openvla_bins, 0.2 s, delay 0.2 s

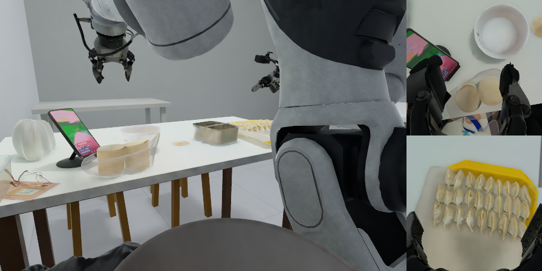R 265 -206 1097, -49 44 75, 78 -16 60, 120. L -248 -164 665, -24 56 79, 94 -7 33, 62. Camera 246, 0 -97 -23

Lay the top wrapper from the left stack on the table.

128 128 128 128 128 128 255 129 144 115 122 126 124 98
